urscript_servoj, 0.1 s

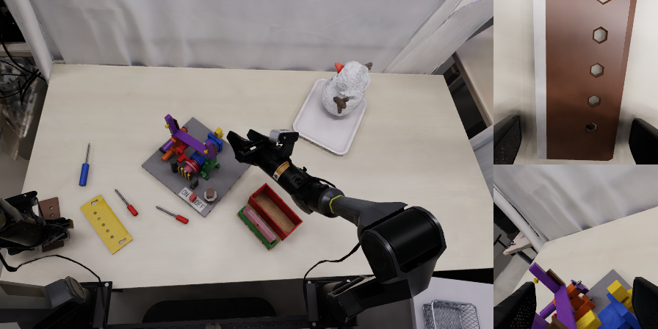R joints 25 100 -34 -19 -49 46, 375 -69 194, 75 62 -21, 42 -70 -58, 69. L joints 36 94 -25 -2 26 20, 154 416 14, 1 1 -100, 32 -95 0, 78. Camera -3 0 859, 41 -11 -91, -2 -99 11
servoj([0.4340, 1.7382, -0.5967, -0.3250, -0.8601, 0.7996]) # right
rq_move(78) # right
servoj([0.6203, 1.6486, -0.4414, -0.0396, 0.4539, 0.3486]) # left
rq_move(56) # left

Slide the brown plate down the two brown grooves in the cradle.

rq_move(76) # right
servoj([0.6161, 1.6608, -0.4415, -0.0399, 0.4545, 0.3511]) # left
rq_move(55) # left
